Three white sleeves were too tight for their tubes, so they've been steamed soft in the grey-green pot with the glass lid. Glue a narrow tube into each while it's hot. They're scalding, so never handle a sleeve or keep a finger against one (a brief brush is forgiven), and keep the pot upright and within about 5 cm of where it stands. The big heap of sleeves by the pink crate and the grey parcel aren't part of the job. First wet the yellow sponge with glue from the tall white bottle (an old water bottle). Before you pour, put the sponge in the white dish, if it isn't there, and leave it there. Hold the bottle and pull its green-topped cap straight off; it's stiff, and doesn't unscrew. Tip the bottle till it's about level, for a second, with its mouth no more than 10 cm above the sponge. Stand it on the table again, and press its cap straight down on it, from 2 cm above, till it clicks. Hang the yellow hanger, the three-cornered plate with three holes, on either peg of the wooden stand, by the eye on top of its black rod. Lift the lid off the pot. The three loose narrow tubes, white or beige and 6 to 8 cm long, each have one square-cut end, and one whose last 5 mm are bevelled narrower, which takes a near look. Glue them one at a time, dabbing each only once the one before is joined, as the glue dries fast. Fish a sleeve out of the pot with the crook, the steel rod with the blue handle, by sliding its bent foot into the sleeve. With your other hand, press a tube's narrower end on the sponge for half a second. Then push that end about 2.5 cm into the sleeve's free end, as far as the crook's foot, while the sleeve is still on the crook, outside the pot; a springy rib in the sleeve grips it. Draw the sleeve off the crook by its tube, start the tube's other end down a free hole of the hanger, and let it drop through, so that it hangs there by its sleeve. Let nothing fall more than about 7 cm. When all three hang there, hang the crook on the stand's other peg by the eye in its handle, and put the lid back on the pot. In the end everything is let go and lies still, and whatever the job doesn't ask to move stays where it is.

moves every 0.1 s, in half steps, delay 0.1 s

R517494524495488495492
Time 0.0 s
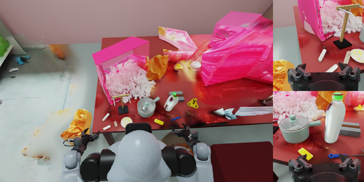C555 R583779363473555579595500532090e587736216 L423774352519558579598498478090e427731204

R534490546488478487492
R538488543492482487494
R524490543492480489493e616460567
R518494548488472487494e637436589
R505498550488466483488
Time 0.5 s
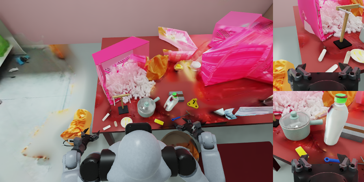C555 R587777373464563569587496549079e610733231 L423774352519558579598498478090e427731204

R486502546490468485491
R463514539490466489490e591428607
R454524532489466491494e584412614
R452542518487468492489
R451548512489470493492
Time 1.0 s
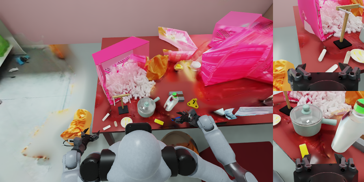C555 R578780384452574548566494575063e636713261 L423774352519558579598498478090e427731204

R465538507491478495495
R467542498491482495500e525424581
R461550493492482497500e522394604
R464556489491482495500
R487536492495490495500
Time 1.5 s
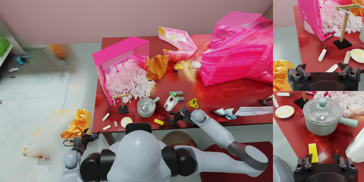C555 R567789385447577535552497585058e643696283 L423774352519558579598498478090e427731204

R496532486495492495494
R486532488496494499494
R487532490494492497500
R487526492496494497500
R491520495498496498500
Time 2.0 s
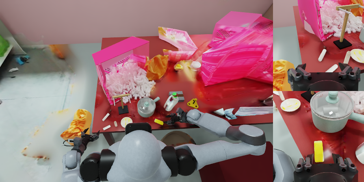C555 R563797383446580528546499589053e640678302 L423774352519558579598498478090e427731204

R491516493498496500500
R496514497
R496512499498498498500
R494512499
R494510501500496498500
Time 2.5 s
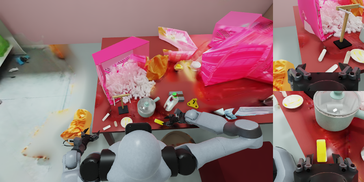C555 R561801382446581525543501590053e638676308 L423774352519558579598498478090e427731204

R496510499
R498504500
hold
hold
hold
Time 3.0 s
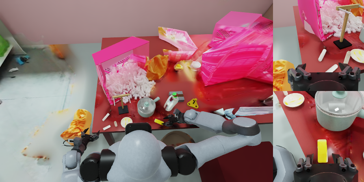C555 R560802381447581524542501591053e637676312 L423774352519558579598498478090e427731204

R493518505
R485532508
R484536504
R492520501
R494516503
R491516505
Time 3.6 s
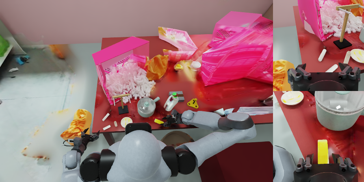C555 R557807382447581524542500591053e634676319 L423774352519558579598498478090e427731204

R491516505
R492512503
R495512505
R494512503
R495510505
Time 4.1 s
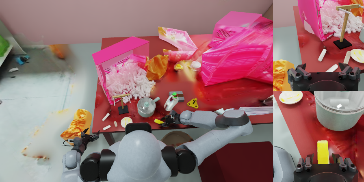C555 R555811384447581524542500591053e632677324 L423774352519558579598498478090e427731204

R494510503
R496506503
R500504500500498500460
R500500502500498500460
R500500502500500500460
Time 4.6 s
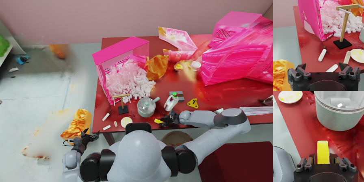C555 R554812384446581524541500591033e631678325 L423774352519558579598498478090e427731204

R500500500500500500477
R500500500500500500477
R500500500500500500477
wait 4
R494460499
R486418498
R453432496
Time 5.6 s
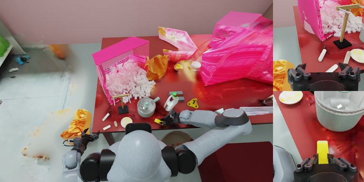C555 R553805384447582524541500591024e632676324 L423774352519558579598498478090e427731204

R430470491
R423492482
R450496486
R448498489
R438498492
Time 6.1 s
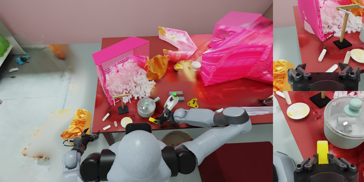C555 R540801383447581524542500591024e630674326 L423774352519558579598498478090e427731204

R422496488
R448498489
R447500493
R437502496
R421500494e462522551
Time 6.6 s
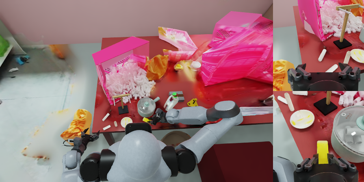C555 R526801382447581525542500591024e623675337 L423774352519558579598498478090e427731204

R447502495e476520531
R445502497
R437504500
R423502500
R450502501
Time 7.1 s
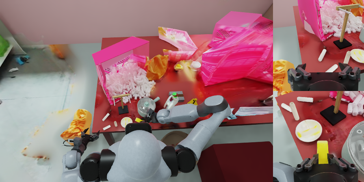C555 R509801382447581524541500591024e614679348 L423774352519558579598498478090e427731204

R450502501
R440504502
R423502500
R450502501
R452504502e469524522
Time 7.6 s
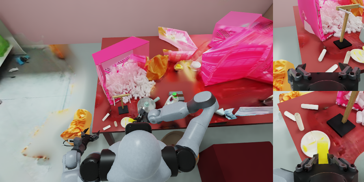C555 R494801381446581524541500591024e602682357 L423774352519558579598498478090e427731204

R448506503e463526523
R442502502
R454502502
R472502504
R486514502
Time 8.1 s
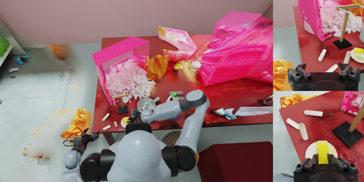C555 R482802382446581524541500591024e594687362 L423774352519558579598498478090e427731204

R496522503
R498522500
R500514500
R500510500
R500512500
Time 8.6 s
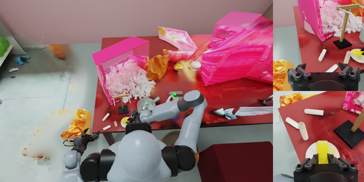C555 R482806382446581524541500591024e592689363 L423774352519558579598498478090e427731204

R500514500
R500514502
R500514502
R500512500
R500508498
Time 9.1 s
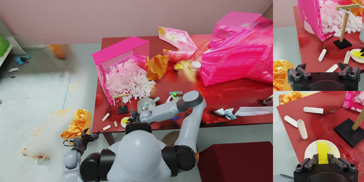C555 R482809382446581524541500591024e591691364 L423774352519558579598498478090e427731204

hold
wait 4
R500500500500500500525
R500500500500500500525
R500500500500500500521
R500500500500500500506
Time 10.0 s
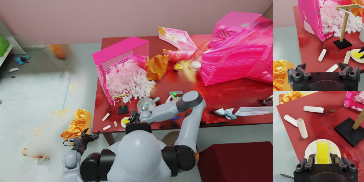C555 R481809382446581524541500591047e591690363 L423774352519558579598498478090e427731204

hold
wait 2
R517476494 L531496502508508497500
R533452488 L561492506516516496500
R534446485 L565498502515518494500
R541452487501502504500 L563498502513516494500e487482496
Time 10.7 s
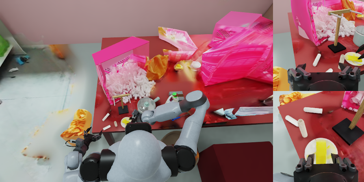C555 R486804381447581524541500591047e596687361 L431773353525552582596499471090e428730204

R554454493501504508500 L561498502513516494500e482484498
R560454496501504510500 L569496501515518494500
R534470498501502506500 L540502501510510497500
R536472499501504506500 L539500503507510495500
R548464500501504510500 L551494507512514496500
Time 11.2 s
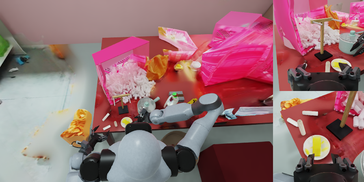C555 R497794380443578526544501590047e611681351 L444772353538541583591499459090e426729204

R563458504501506510500 L562494508514516496500
R540472501501504506500 L543498506508510497500e485506510
R540470501501502508506e550500439 L543498508506510497500e483510512
R550462499501502510506e562502419 L554496511510512497500
R563458506501508510500 L562494512512514496500
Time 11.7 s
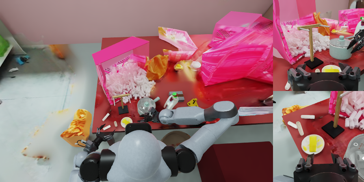C555 R509786381438573529546504589050e624679336 L456770355547532582586501450090e423732206

R538470501501504508500 L541498509506510497500
R540472501501504508500 L542496511506508499500
R551464503501504510500 L552496515506510499500
R563458506501506510500 L563494518508512499500
R541470505501504506500 L542498513506508499500
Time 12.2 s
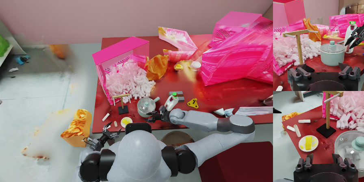C555 R522777381433567532548507587053e636681315 L468770357555526579581504442090e422738211

R541470505503504508500 L542498515504506499500
R551462503503504510500 L551498519504506501500
R564458508501508510500 L561494522504510499500
R541470509501506508500 L542496515502506500500
R542468511503506508506 L540496515502506500500
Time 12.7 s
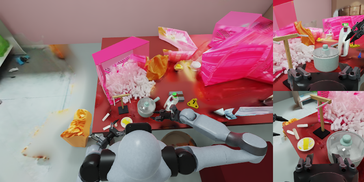C555 R534769381430562535551510586053e642688292 L480769361560524576577506437090e421746218

R553462505503504510506 L551496518504508499500
R564456512504506512500 L560494524506508501500
R544470510503506508500 L541498517502506502500
R546470510503506506500 L542496515502506500500
R553462505501504508500 L551498519504508499500
